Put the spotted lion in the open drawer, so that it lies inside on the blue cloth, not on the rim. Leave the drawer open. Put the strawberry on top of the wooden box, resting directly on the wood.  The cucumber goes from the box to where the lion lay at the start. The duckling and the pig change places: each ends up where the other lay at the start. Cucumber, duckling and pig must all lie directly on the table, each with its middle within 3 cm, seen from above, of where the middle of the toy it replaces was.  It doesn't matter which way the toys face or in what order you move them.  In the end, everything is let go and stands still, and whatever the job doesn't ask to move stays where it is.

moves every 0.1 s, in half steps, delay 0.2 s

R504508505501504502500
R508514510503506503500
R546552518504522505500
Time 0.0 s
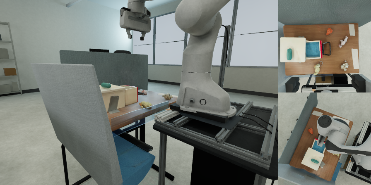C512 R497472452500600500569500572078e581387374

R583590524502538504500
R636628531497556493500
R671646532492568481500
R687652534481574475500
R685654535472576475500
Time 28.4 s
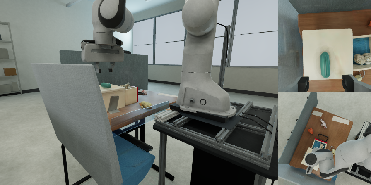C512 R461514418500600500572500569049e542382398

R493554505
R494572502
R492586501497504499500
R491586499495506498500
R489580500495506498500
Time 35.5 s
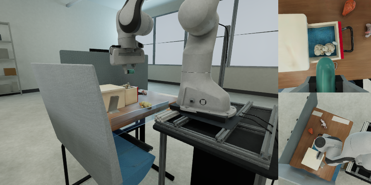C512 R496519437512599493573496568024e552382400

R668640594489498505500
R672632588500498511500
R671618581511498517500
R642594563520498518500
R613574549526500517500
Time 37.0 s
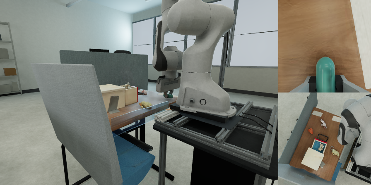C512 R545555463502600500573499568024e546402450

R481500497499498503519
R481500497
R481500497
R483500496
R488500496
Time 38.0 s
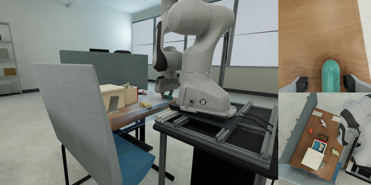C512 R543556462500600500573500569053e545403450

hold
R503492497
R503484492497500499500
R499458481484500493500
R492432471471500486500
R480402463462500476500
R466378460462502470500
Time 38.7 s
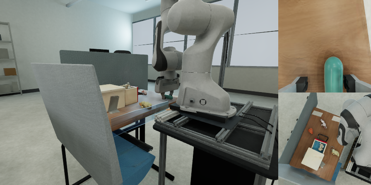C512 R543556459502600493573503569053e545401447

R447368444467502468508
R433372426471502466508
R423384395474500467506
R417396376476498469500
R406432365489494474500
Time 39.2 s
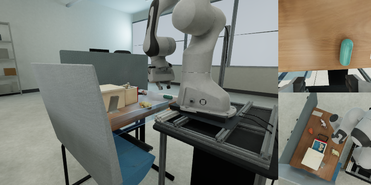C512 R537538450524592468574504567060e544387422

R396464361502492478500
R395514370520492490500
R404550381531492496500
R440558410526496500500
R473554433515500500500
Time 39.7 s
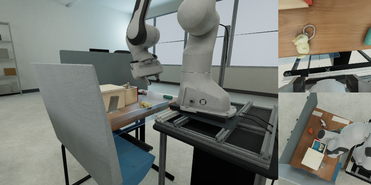C512 R518529428542586471570490571060e545383407

R495538465
R503522486
R503510497
hold
hold
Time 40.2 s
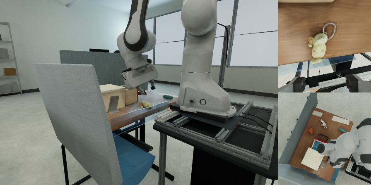C512 R513537418544588481568481571060e535385407

hold
hold
hold
hold
hold
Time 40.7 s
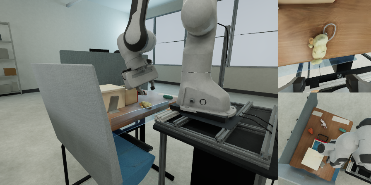C512 R512537418543588481569482570060e535385407

hold
hold
hold
hold
hold
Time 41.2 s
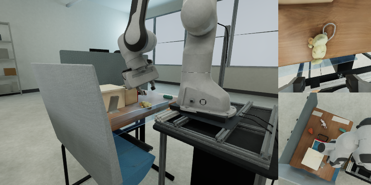C512 R513537418542588480570483570060e535385407

hold
hold
R493504503502500504500
R490512506503500507500
R491528506504500509500
R494542502504500509500
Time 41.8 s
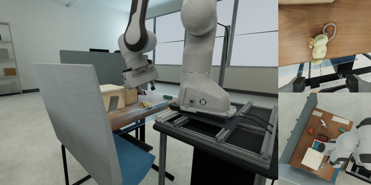C512 R512537418541589480570484570060e535385408

R500554500504500509500
R502564499503500507500
R504566500503500507500
R504566500503500507500
R503562503506500509500
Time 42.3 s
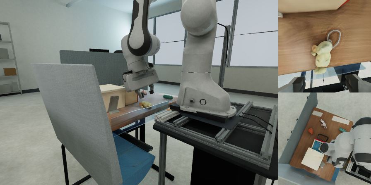C512 R510543418532593483571488569060e530387411

R503558503506498509500
R503548503505498507500
R504540500504496505500
R507530495502496499500
R510524494500494494500
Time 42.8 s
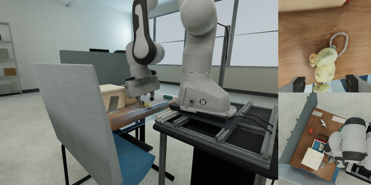C512 R511552419524596486574492567060e519394417

R508518493500494494495
R503514497500494496495
R501512497500494496495
R501512497500494496495
R501512497500496496495
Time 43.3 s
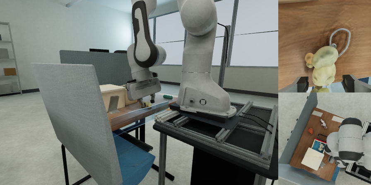C512 R512553418525596486573491567052e516396419

R499510498500496496495
R499510498500496496495
R497510499501498497495
R496508500501500497495
R496504500502502499495
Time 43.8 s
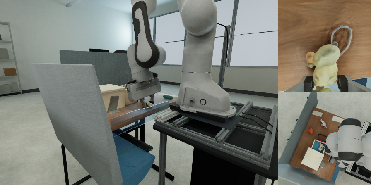C512 R513554418526596487571490569036e515397419

R496502502500502500495
R498498501500500500495
R501498502500500500495
R501496502500500500495
R501496502500500500495
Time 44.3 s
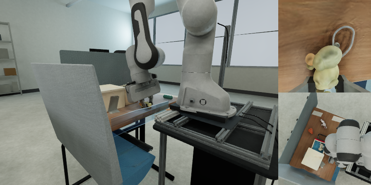C512 R512555418527595487571489569025e513398418

R500496500500500500495
R502488499498500496508
R502478499495500493500
R500456500493500488500
R496434502491500484500
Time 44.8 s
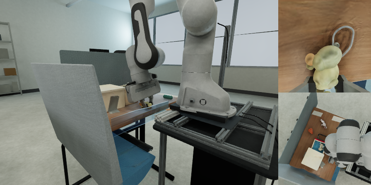C512 R513555418528595487571489569025e514397418

R494424502492502486500
R494422502494502490500
R496440502496502495500
R499462498
R502478495
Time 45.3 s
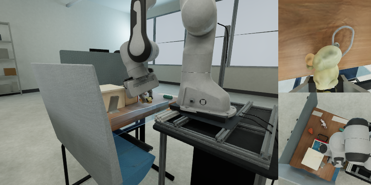C512 R512547418539591483569484570025e522391414

R508490493
R510492492
R508492493
R506492493
R503492497
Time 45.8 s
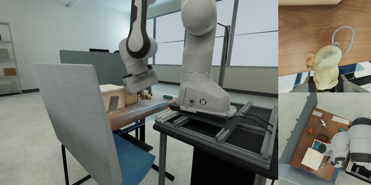C512 R512544419539590483569483570025e527389412

R501492497
R500494500
hold
hold
hold
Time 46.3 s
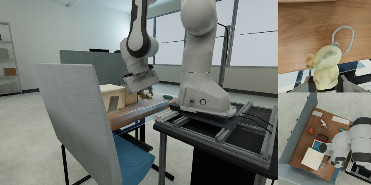C512 R512543418538590481570485570025e528388412

hold
hold
R509490505494502496500
R516476508486502493500
R530452548477504501500
R535430587470506510500
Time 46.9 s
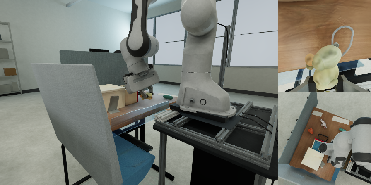C512 R514542418540589479570485570025e531387411

R539446638486508529500
R540470674505510543500
R540516652520508544500
R541554617528504536500
R529582561527500524500
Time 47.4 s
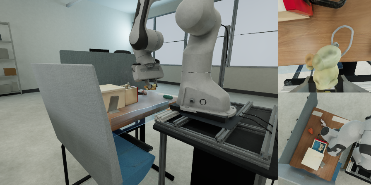C512 R521534440522593470574504567025e541385414

R516598524523498514500
R507596506520498507500
R500588500517498506500
R498572501513498505500
R499558503511498506500
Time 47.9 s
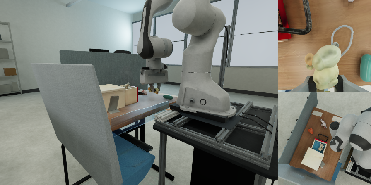C512 R524545448508599487574503568025e537390425

R501544502506500504500
R501538497
R499528498501500502539
R496522500501498502539
R494518502501498502526
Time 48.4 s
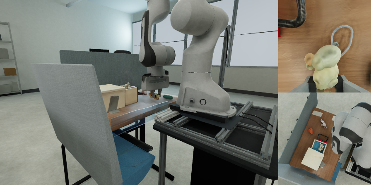C512 R525552447506599491574501568037e532396435

R493516505
R493516505
R495516504
R495516504
R496516502
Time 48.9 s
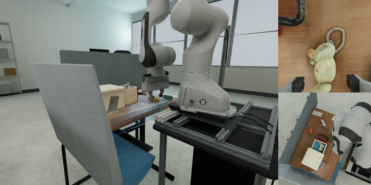C512 R525552447506599491573502568063e531397437

R496512502
R496506502
hold
R498496501
R500494500
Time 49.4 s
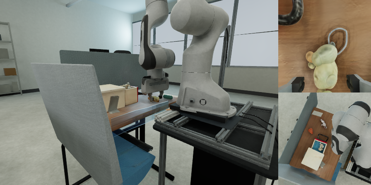C512 R525555447506599491573502568063e530400440

R502494499
R502494499
R502494499
R502494499
R502494499
R502494499
R502494499
R502494499
R502494499
R501496497
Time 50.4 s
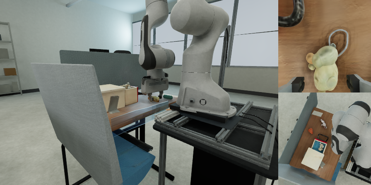C512 R525555447505599491573502569063e530400440

R501498497
hold
hold
hold
hold
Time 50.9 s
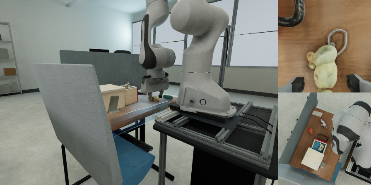C512 R525554447505600492573502568063e531399439

R502492495491500495500
R504484490485500491500
R495446513481508490500
R480408541481514495500
R454392599500530506500
R437388642521542515500
R434420661526552507500
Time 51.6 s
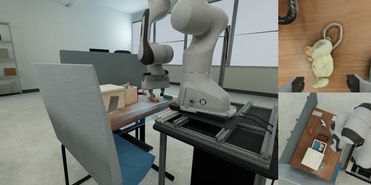C512 R526548448510598481577505564063e535393432

R438460661518558497500
R437494659518554497500
R434516663522548502500
R447542619516534502500
R463562573506522500500
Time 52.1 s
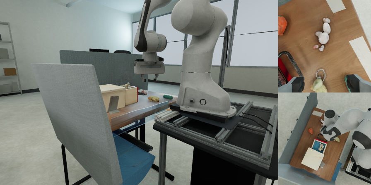C512 R516532477501600495594501535063e542387422

R478562535502512499500
R483550518500506500500
R483534511
R481522508
R481516508
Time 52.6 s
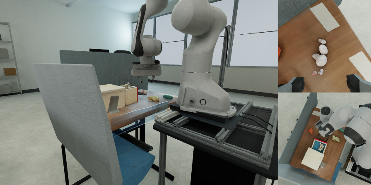C512 R513537489501600500597499525063e536392431

R481516508
R485516506
R489516505
R494512502
R499508503
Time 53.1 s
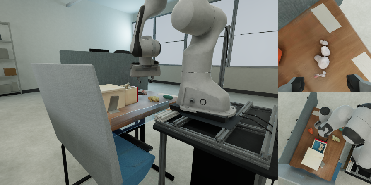C512 R511538489500600500597500523063e535393432

hold
R500496500
R502494499
R501494497
R501494497
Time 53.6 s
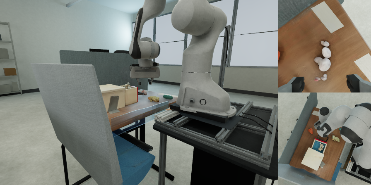C512 R510540490500600500597500524063e534395434

R501494497
R501494497
R504494498
R504494498
R504494498
R503494497
R503496497
R502498495
R502498495
R502500495
hold
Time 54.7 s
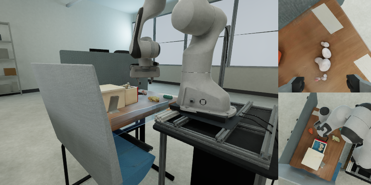C512 R510539490500600500597500524063e534394433

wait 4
R499506503
R498512505
R497532508503500501500
R496552512
R496574510
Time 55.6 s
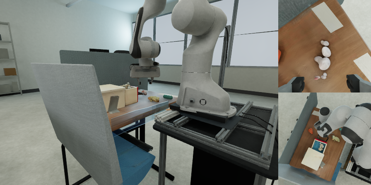C512 R511539489500600500597500524063e533395434

R496590510
R496592512
R495586515
R495572515
R495558513
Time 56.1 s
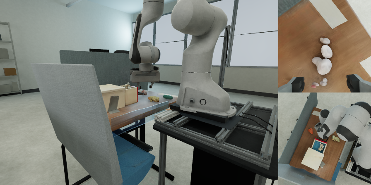C512 R511548488500600501597499524063e530399439

R494544511498502501500
R493532509
R493524509499502503495
R493522509499502503495
R493520509499502503495
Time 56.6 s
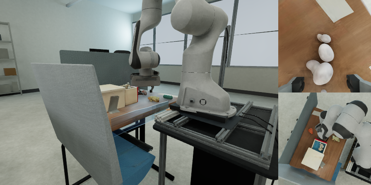C512 R512554488501600501597499524062e528404444

R493520509499502503495
R493520509499502503495
R493520509499502503495
R493520509499502503495
R497516508499502503495
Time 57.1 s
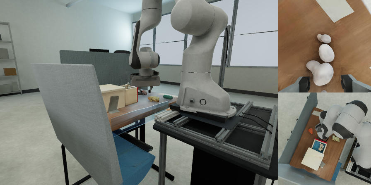C512 R511554489501600500597499524048e528404445

R498512505500500500495
R499504503500500500495
R498498501500500500495
R499494498500500500495
R499494498500500500495
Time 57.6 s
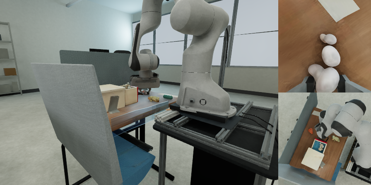C512 R511557490500600499597500523032e528407448

R499494498500500500495
R501494497500500500495
R501494497500500500495
R501494497500500500495
R501494497500500500495
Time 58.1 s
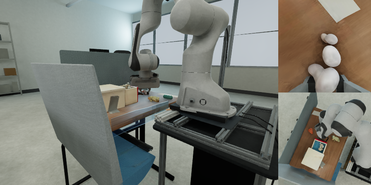C512 R511557490500600499597500523026e528407448

R501484497500500500508
R501476497
R500454496
R503436492
R504430490
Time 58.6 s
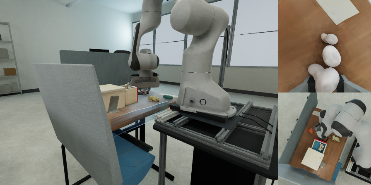C512 R510556491500600500597500523026e529406447

R506432489
R505450487
R507472486
R507488486
R508498488
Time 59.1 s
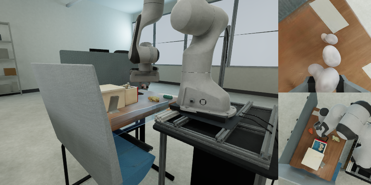C512 R510546491499600500597501523026e531399440

R508502488
R507502491
R503500492
R502498495
hold
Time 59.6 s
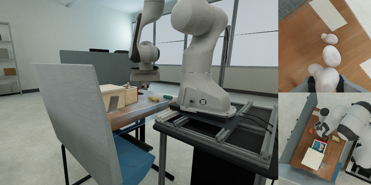C512 R510546490499600500597501524026e532398439

hold
hold
hold
hold
hold
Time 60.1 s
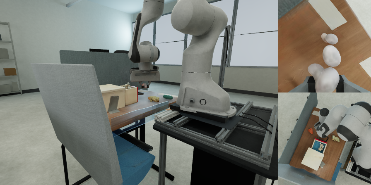C512 R511545490500600499597500523026e531398438

hold
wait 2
R501494497
R502486495497500499500
R503450475497498499500
R502416458497494497500
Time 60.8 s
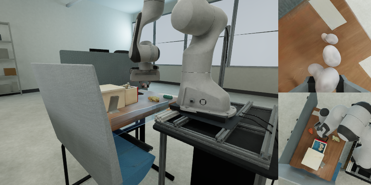C512 R511545489500600499597500523025e532397437

R499388414497488499500
R496370374500484500500
R495390338496480502500
R498416315494476502500
R501448307477474492500
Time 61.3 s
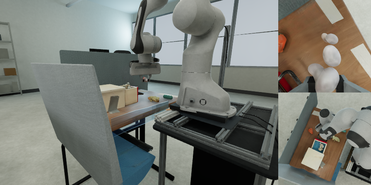C512 R511532479504600496596497529025e539388423

R504472308463474478500
R499484317462474464500
R493488328466472458500
R488494343478474457500
R486498354488476460500
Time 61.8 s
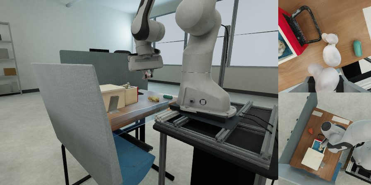C512 R513523440523595478588490547025e554381401

R476518398497484477500
R465534436504490494500
R467568468503496507500
R472598485501500513500
R481620490500502515500
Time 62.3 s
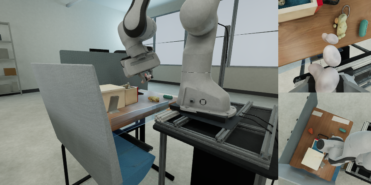C512 R512523422541589482578476558025e551381398

R485630491502502514500
R487626495502502516500
R488616498505502517500
R489596500505502517500
R490580502506502515500
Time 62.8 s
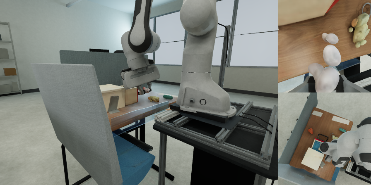C512 R510542420530594486580483557025e532387410

R489560500505500513500
R487548501506500510500
R491538499505500507500
R497532499
R497526499501498502538
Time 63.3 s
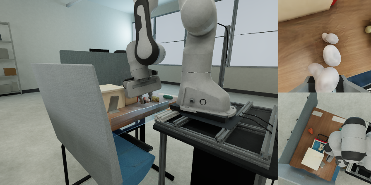C512 R510551420523597488582488556025e519394418

R494520502501498502538
R493516503501500502524
R491514504
R491514504
R491514504
